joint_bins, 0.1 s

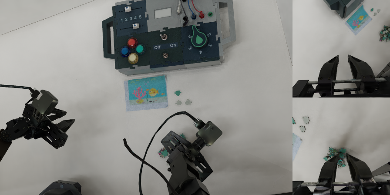R joints 47 17 48 -2 21 92, 192 -77 24, 4 7 -100, -68 -73 -8, 23. L joints 4 -11 51 -23 37 57, 282 266 137, 24 -22 -94, -61 -79 3, 30. Camera 292 -200 859, 7 29 -95, 2 -96 -29

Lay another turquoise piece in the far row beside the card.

128 128 128 128 128 128 82 128 128 128 128 128 128 112
